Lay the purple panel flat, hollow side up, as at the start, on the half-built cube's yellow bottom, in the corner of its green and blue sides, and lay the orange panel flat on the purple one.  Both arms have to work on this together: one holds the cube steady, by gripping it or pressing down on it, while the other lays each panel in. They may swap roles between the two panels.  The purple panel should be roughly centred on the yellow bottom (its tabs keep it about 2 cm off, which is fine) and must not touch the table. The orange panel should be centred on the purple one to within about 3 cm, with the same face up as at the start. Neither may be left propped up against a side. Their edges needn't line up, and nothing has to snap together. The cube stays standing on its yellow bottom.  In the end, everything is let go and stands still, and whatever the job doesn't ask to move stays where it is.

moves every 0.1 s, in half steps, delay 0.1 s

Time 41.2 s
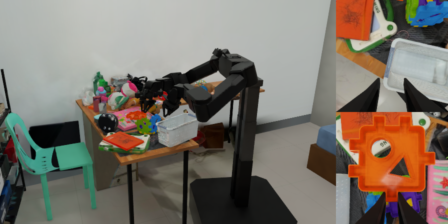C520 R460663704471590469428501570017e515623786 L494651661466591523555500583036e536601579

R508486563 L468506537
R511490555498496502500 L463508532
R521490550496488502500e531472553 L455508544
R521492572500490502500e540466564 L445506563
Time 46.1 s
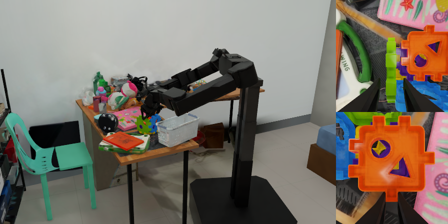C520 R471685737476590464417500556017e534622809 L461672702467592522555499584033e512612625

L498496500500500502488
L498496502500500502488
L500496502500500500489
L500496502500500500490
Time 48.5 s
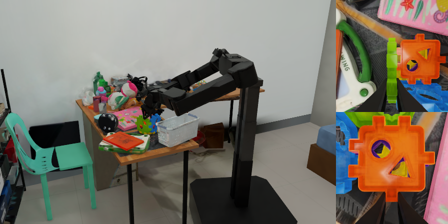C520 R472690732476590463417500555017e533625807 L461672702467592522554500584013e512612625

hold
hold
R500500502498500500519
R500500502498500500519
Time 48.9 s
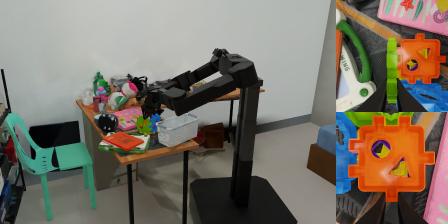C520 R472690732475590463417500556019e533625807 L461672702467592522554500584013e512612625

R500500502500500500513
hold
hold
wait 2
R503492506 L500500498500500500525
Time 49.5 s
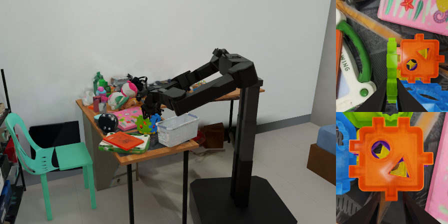C520 R471690732475590463417500556034e533625807 L461672702467592522554500584013e512612625

R505482507 L500500498500500500525
R505456513 L500490498500500500517
R506438523 L502482496
R496440520 L502482496
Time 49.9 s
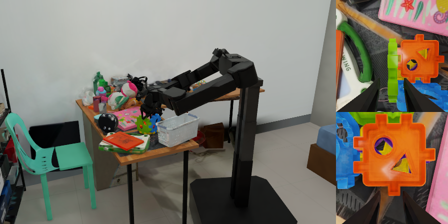C520 R473688734478590464417502556034e533624808 L461671702467592522555500584036e512612625

R482432518497500506500 L508462497
R478426520 L511442491
R473432525499500506500 L505438492
R474446521499502508500 L501450492
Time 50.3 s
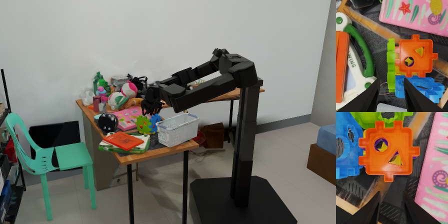C520 R472679738478590463417502556034e535620811 L462663702466592520555502583036e511608624

R487470507 L505484492
R494482503 L505498492
R494482503 L501502490
R494482503 L501502490
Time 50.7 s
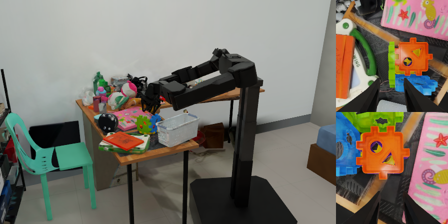C520 R470676739476590463417501556034e535617812 L462659702465591521556502583036e511605623

R494484503 L501502490
R494482503 L501502490
R494484501 L501502494
R498490500 L504502498
R500496498 L504502500
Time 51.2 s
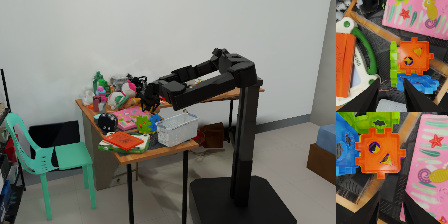C520 R469674740475590463418500557034e535617813 L461659701466592521555501584036e511605623

hold
hold
hold
hold
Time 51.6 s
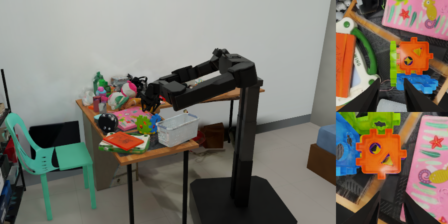C520 R469674740475589463417500556034e535617813 L462658701466592521555501584036e511605622

hold
hold
hold
hold
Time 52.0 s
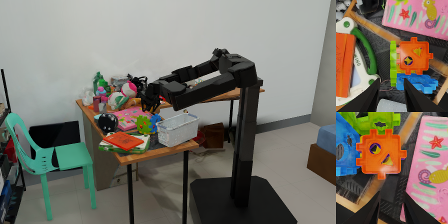C520 R469673740475589463417500556034e535617813 L462658701466592521555501584036e511605622

hold
hold
hold
hold
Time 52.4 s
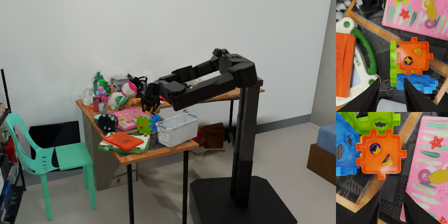C520 R469673740475589463417500556034e535617813 L462658701466592521555501584036e511605622

hold
hold
hold
hold
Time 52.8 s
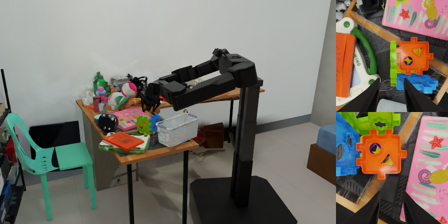C520 R469673740475589463417500556034e535617813 L462658701466592521555501584036e511605622

done
